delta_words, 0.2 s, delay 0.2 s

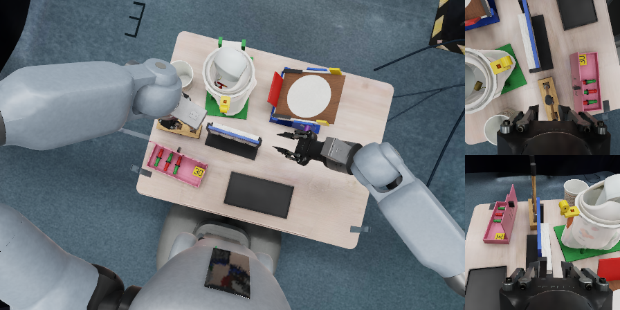R 128 917 81, -63 74 24, 35 -1 94, 34. L -136 858 140, 0 100 0, -49 0 -87, 31. Camera 1138, 0 100 5, 100 0 0

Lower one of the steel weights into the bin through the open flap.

R right 0 tipaway 0 open 1 L right 2 down 14 near 2 tipaway 0 open 1
